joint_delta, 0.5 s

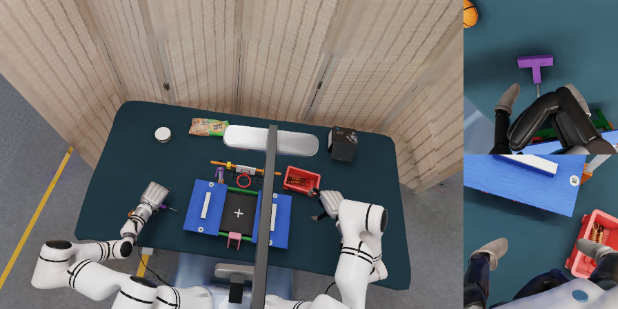R joints 77 -77 -61 -113 -43 102 25, 374 -268 163, 9 40 -91, 97 17 17, 76, tips 13 81 138, 5 147 152, -8 77 94, -25 82 78, -43 75 77. L joints -17 -73 -16 -97 68 45 53, 363 336 56, -2 -21 -98, 94 -32 5, 65, tips 24 85 130, 44 139 145, 34 76 79, 51 74 70, 61 80 51. Camera 14 26 1205, 46 3 -89, 10 -99 2

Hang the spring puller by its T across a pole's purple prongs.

R500500500500500500500504t500501500 L489512502523483476455507t500500500i500499500
